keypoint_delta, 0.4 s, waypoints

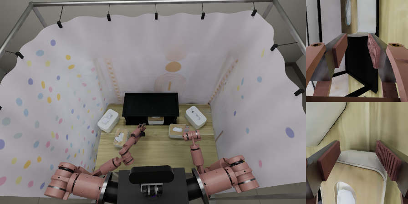R 267 1343 494, 22 88 42, -4 43 -90, 52. L -87 1263 514, 35 58 73, -2 79 -62, 31. Camera 1402, -1 86 50, 100 1 0

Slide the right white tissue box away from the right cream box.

R487497499483502506482505498 L499502501498497503498504498
